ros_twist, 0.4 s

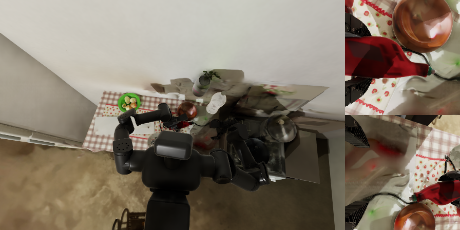R 274 -296 156, -2 34 -94, 100 4 0, 105. L 315 -19 75, 11 -24 -97, -91 -42 0, 70. Camera -3 5 1350, 31 2 -95, 8 -100 1

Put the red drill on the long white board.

right_twist: {linear: {x: 0.000, y: 0.000, z: 0.000}, angular: {x: 0.00, y: 0.00, z: 0.00}}
right_gripper: {position: 0.105}
left_twist: {linear: {x: 0.049, y: -0.021, z: 0.034}, angular: {x: 0.00, y: 0.00, z: 0.00}}
left_gripper: {position: 0.030}
